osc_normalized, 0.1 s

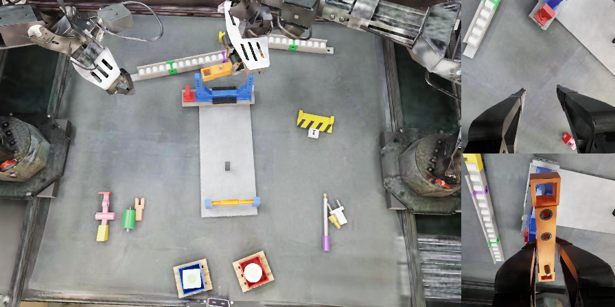R 175 -12 160, -5 15 -99, -94 -33 -1, 18. L 123 209 154, 5 -38 -92, -68 -69 25, 35. Camera -209 -11 784, 29 0 -96, 3 -100 1

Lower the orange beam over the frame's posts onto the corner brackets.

[0.003, 0.025, -0.006, -0.004, -0.001, -0.075, 1.00, -0.002, 0.010, 0.011, 0.013, -0.050, -0.053, 0.02]
